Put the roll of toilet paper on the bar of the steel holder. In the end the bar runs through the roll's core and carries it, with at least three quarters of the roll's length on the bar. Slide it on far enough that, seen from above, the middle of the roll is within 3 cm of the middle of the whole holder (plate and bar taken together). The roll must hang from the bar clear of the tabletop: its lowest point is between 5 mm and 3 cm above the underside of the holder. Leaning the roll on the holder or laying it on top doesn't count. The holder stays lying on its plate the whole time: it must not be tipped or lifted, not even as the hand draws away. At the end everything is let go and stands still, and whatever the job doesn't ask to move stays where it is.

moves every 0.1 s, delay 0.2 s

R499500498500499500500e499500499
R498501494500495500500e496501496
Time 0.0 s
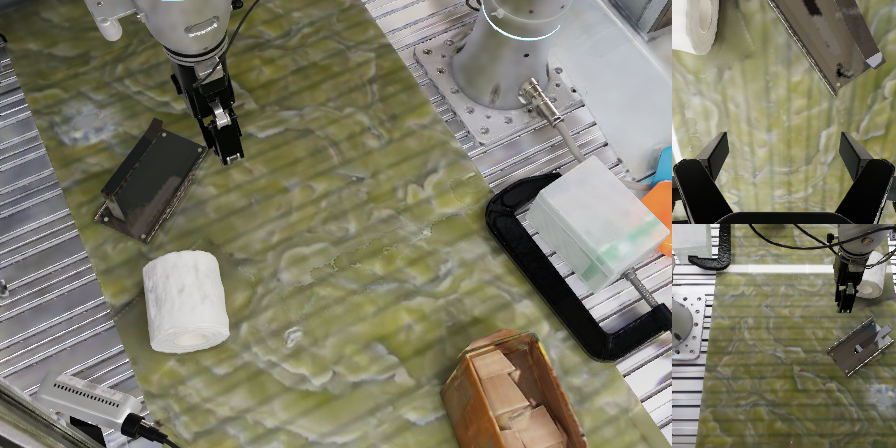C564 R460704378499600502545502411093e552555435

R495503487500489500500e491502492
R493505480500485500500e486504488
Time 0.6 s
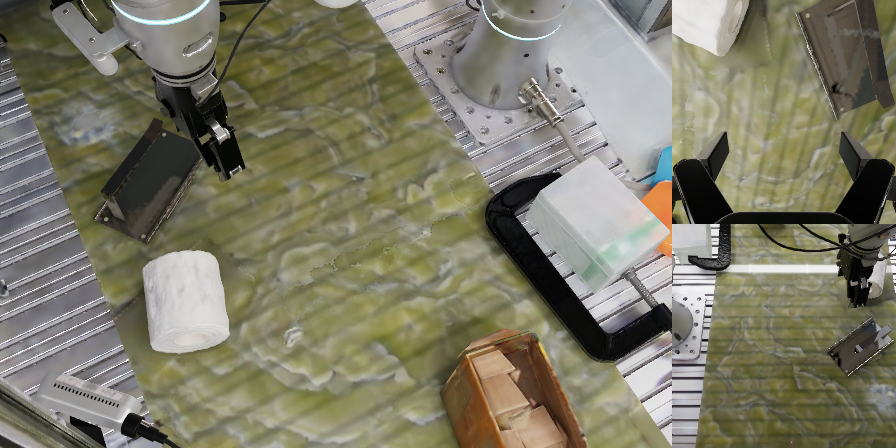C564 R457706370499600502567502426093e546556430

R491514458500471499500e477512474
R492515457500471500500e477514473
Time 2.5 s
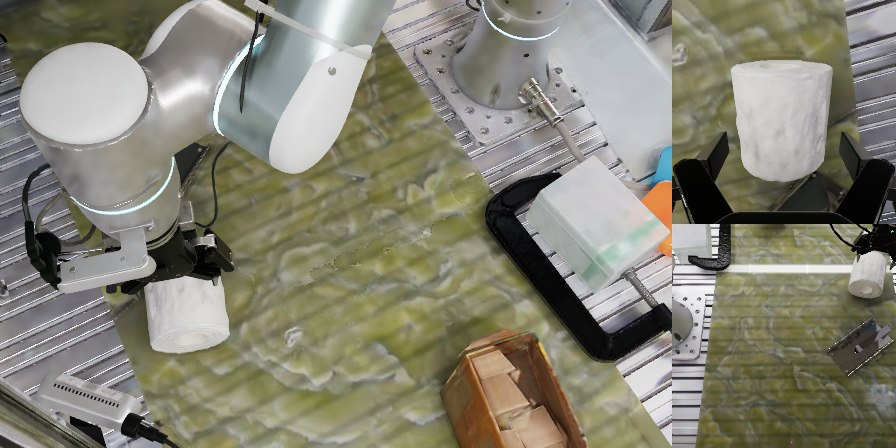C564 R449721330499600499598501521093e526571405

R502510501
R502510501
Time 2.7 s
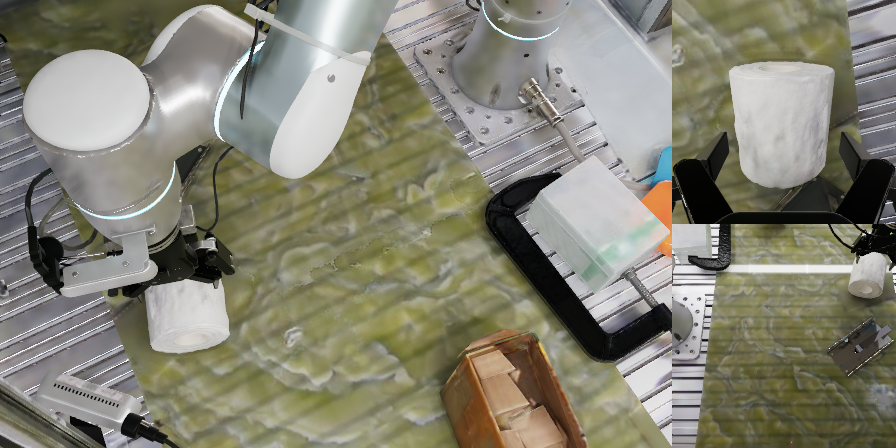C564 R450723330500600500598501521093e526571404

R502509501
R501507501
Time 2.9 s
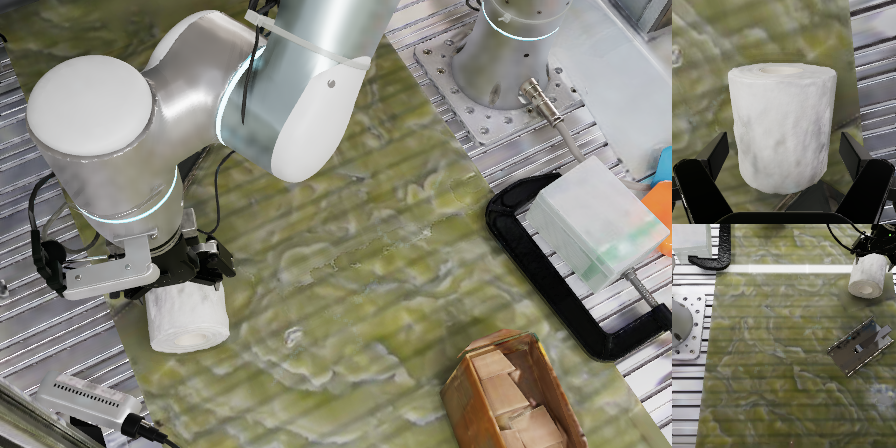C564 R450725330499600500598501521093e525572404

R501506501
R500506501
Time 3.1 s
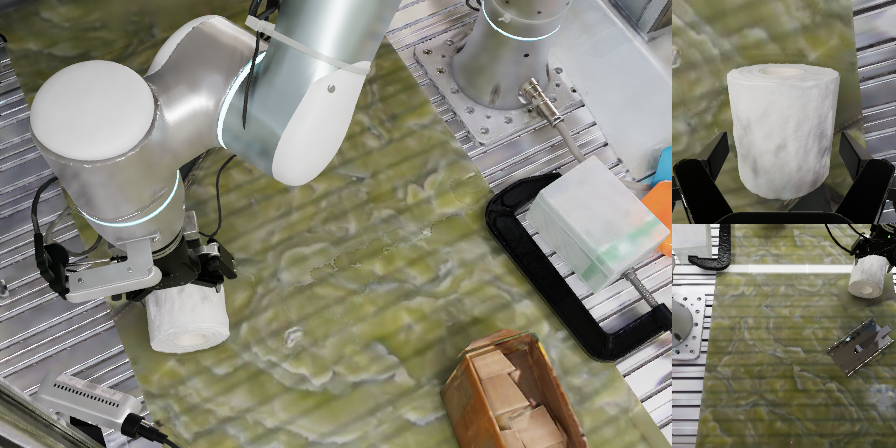C564 R450726330500600500598500521093e525572403

R501506501
R501506502
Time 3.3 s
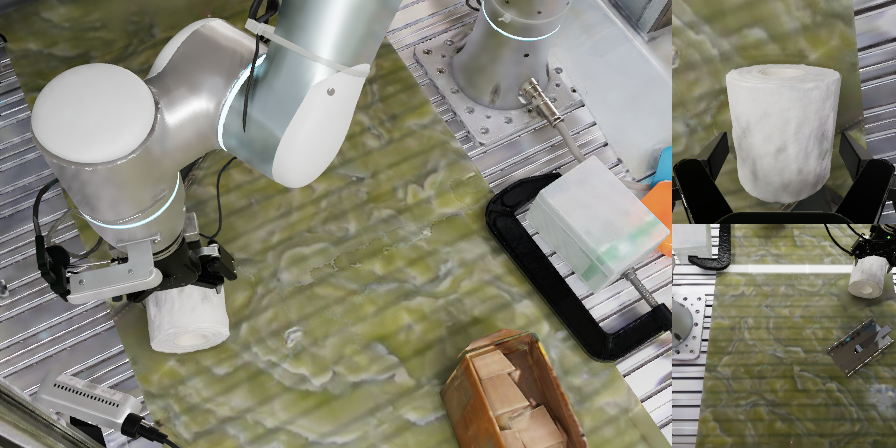C564 R450727330500600500598500521093e524573403

R501505501
R501505501
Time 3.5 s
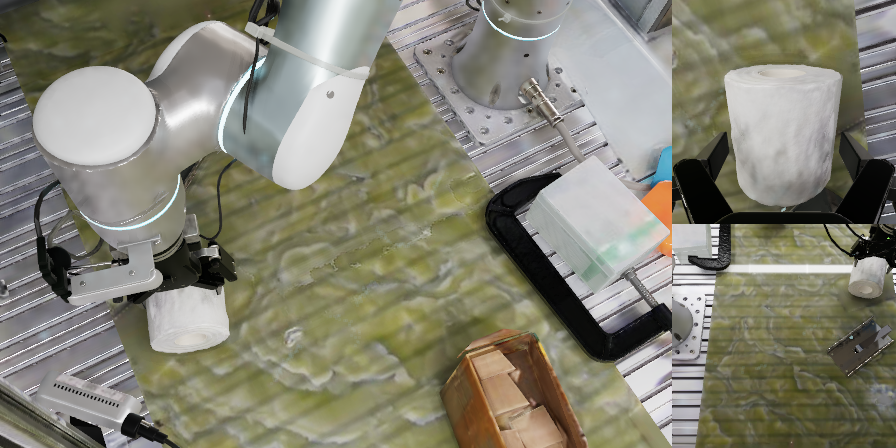C564 R450728330500600500598500521093e524573402

R500505501
R500504501
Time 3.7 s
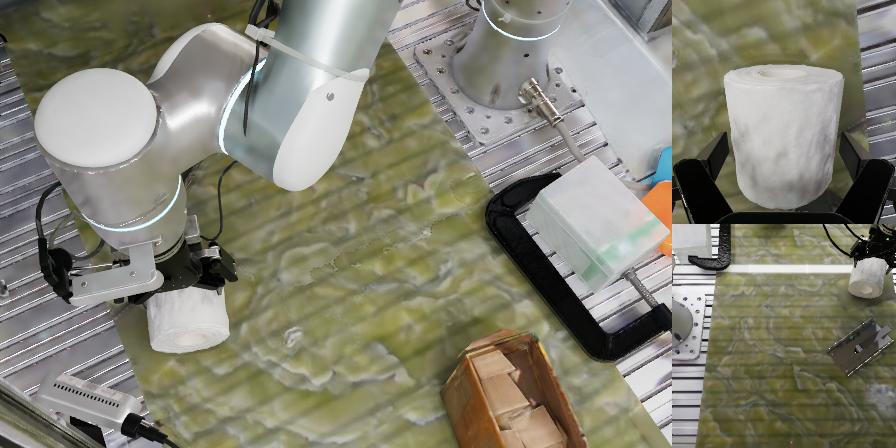C564 R450729330500600500598500521093e524573402

R501504501
R501504501
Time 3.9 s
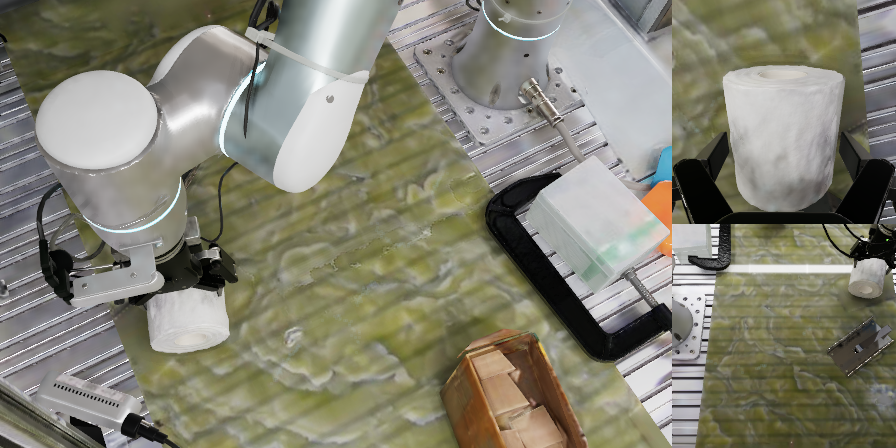C564 R450729330500600500598500521093e524573402

R501505501
R500505502
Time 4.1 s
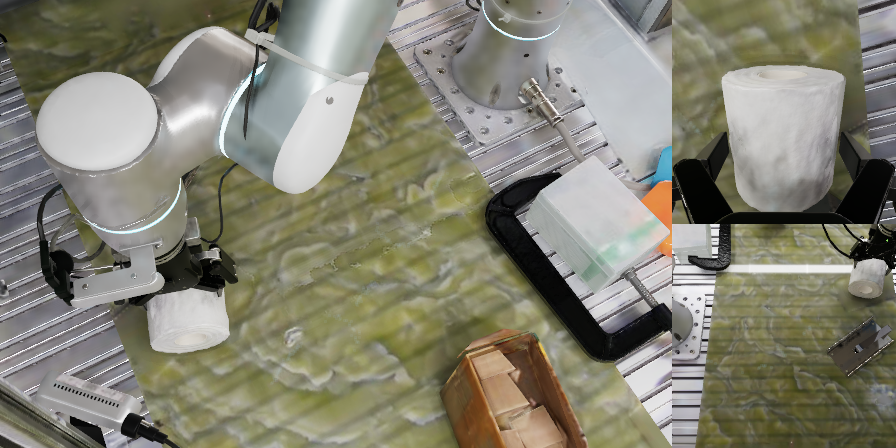C564 R450730330500600500598500521093e523574402

R500505501
R500504501
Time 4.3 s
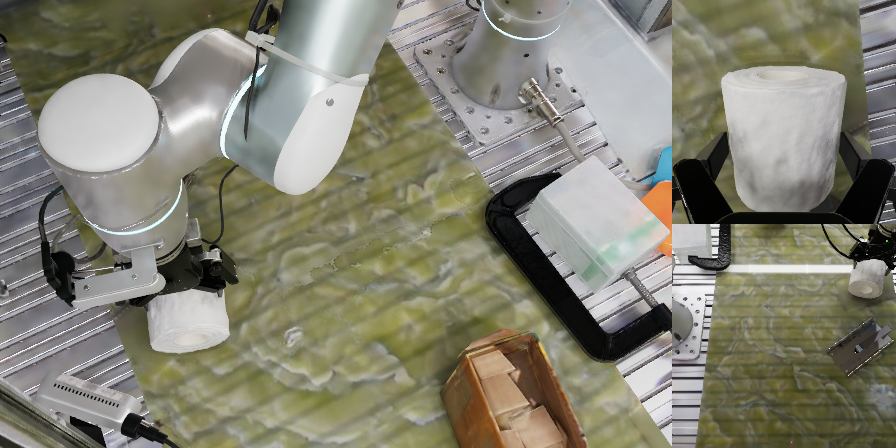C564 R450730330500600500598500521093e523574401

R501504501
R501503501
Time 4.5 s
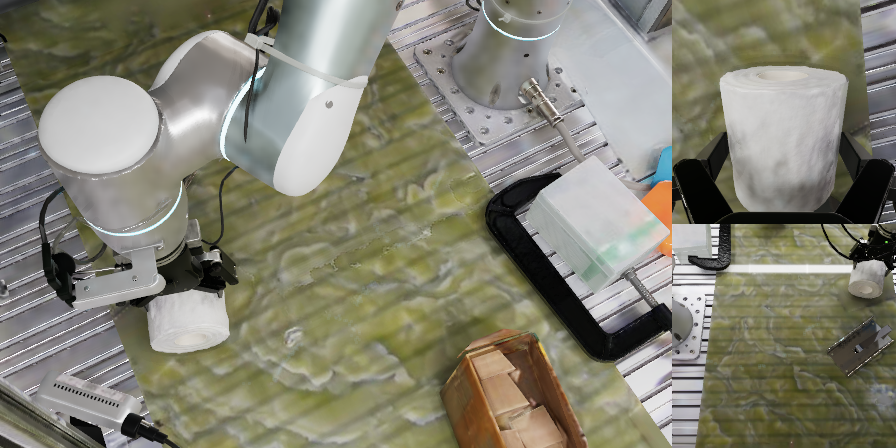C564 R450731330500600500598500521093e523574401

R501503501
R500502501
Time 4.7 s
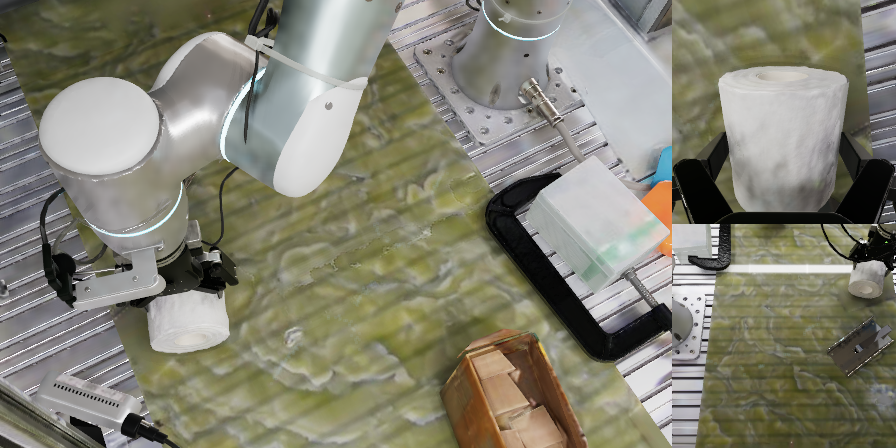C564 R450731330500600500598500521093e523574401

hold
hold
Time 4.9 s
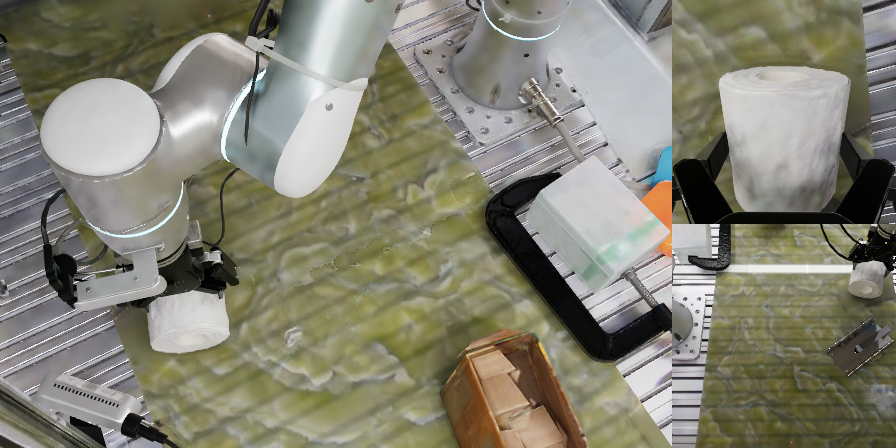C564 R450732330500600500598500521093e523574401

hold
R500501501500500500483
R500501501500500500483
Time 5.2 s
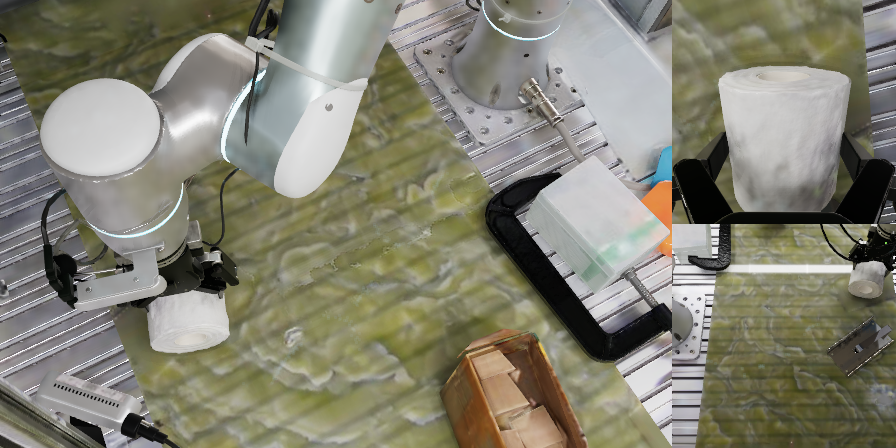C564 R450732330500600500598500521093e523574401

R500501501500500500484
R500501501500500499485
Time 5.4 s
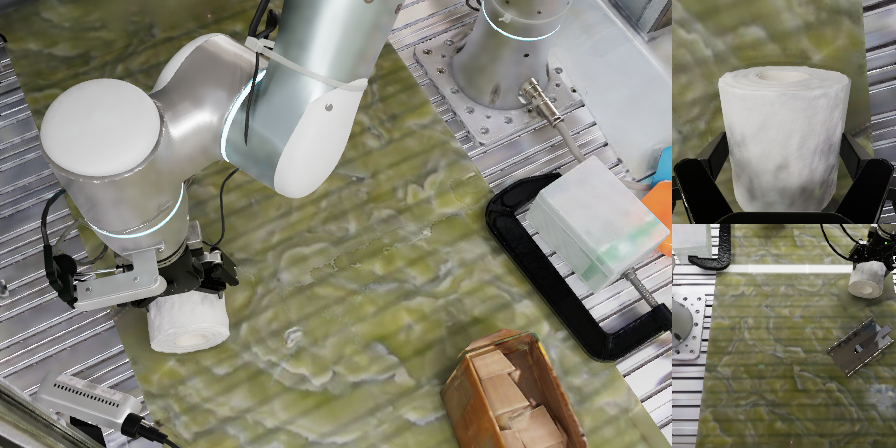C564 R450732330500600500598500521092e523574401

R500501501500500499486
R501501501500500500486
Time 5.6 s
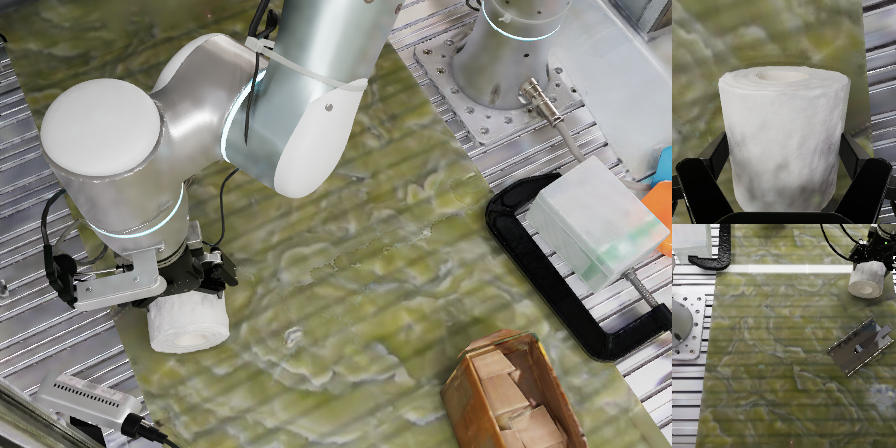C564 R450732330500600500598500521091e523574401

R501501501
R501500501
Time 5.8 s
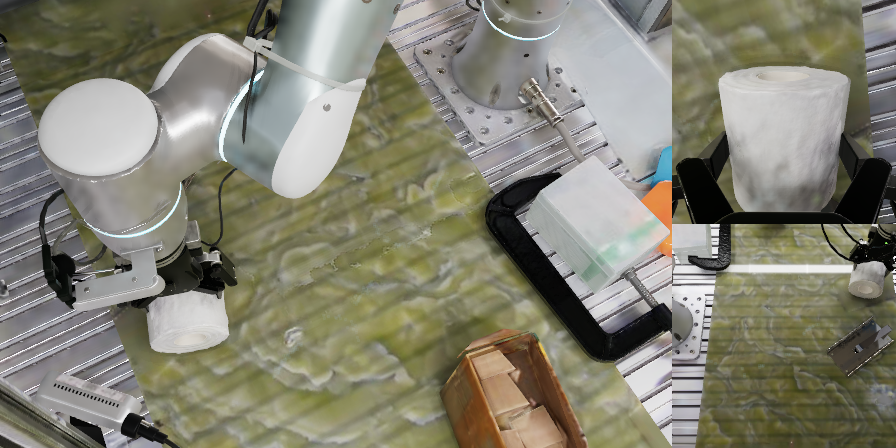C564 R450732330500600500598500521091e523575401

hold
hold
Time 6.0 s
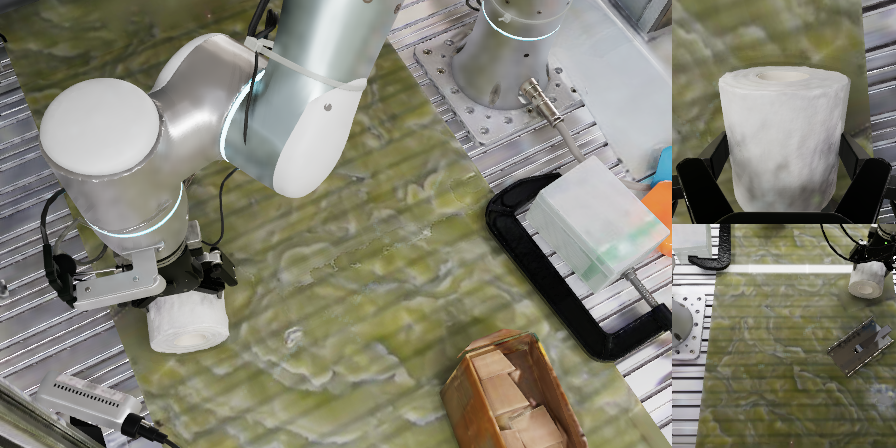C564 R450732330500600500598500521091e523574401

R501494501
R501488501
R500484500
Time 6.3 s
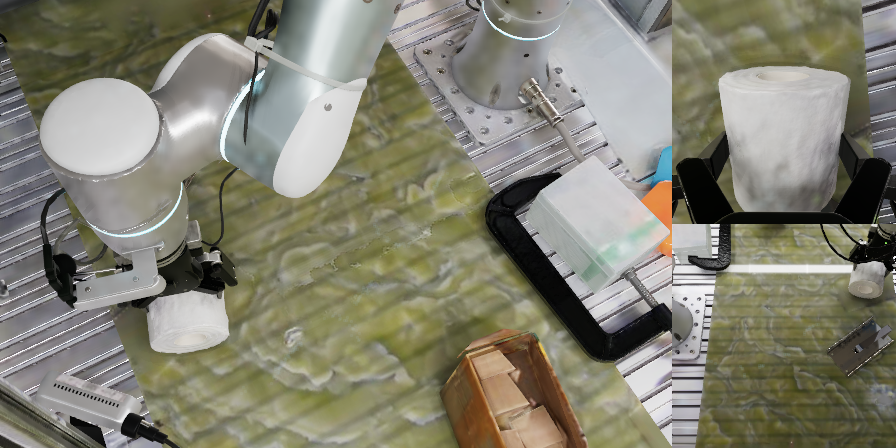C564 R450732330500600500598500521091e523574401

R499481497
R499480496
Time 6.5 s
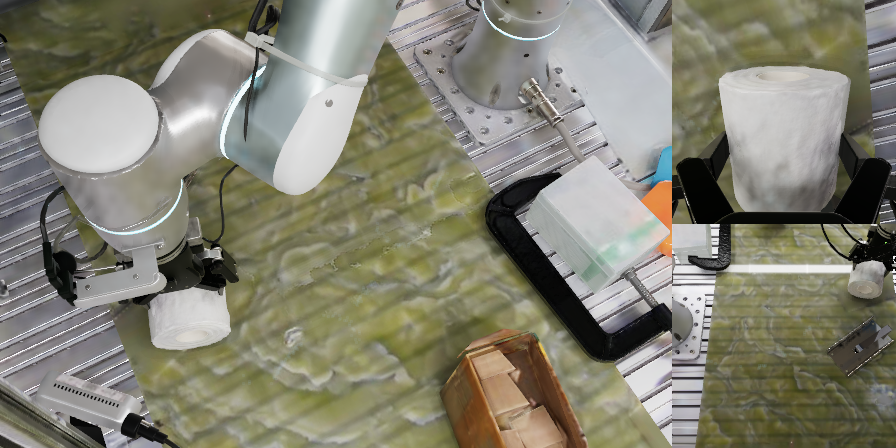C564 R450730331500600501598500521091e523574402

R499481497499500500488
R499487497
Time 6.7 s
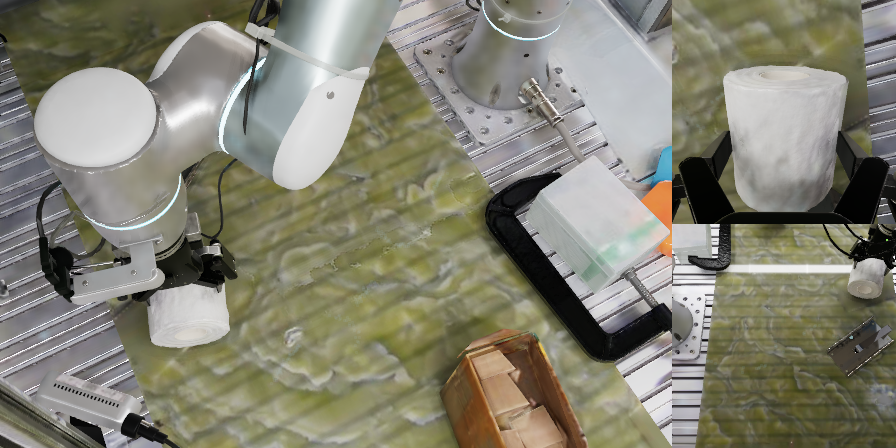C564 R450728331500600501598500521085e524573403

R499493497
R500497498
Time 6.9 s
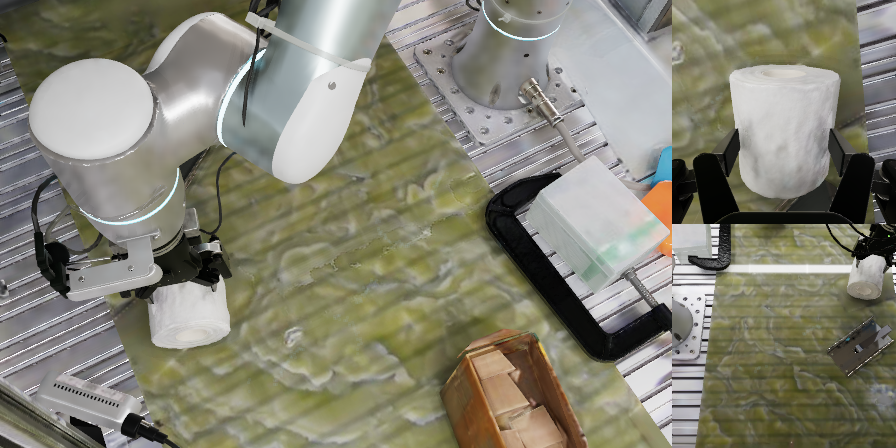C564 R450725331500600501598500521077e525572404

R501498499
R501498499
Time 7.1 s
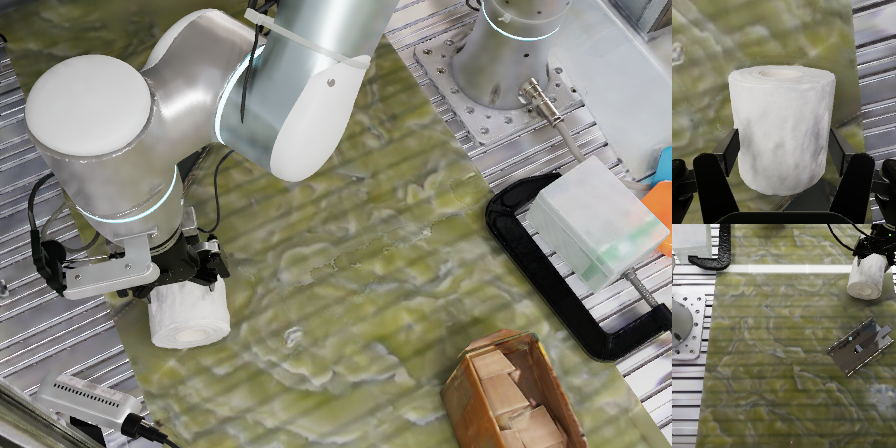C564 R450724330500600500598500521077e525571404

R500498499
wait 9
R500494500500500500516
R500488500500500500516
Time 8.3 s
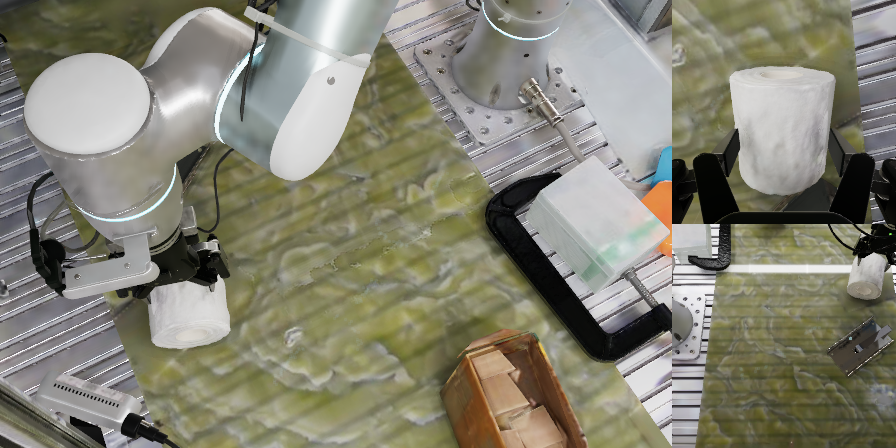C564 R450724330500600500598500521077e525571404

R499487499500500500515
R499492498
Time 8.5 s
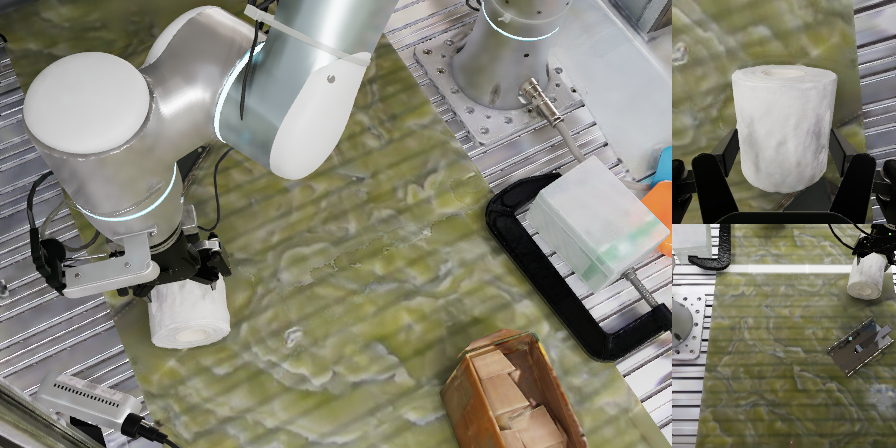C564 R450723331500600500598499521085e526571405

R499497499
hold
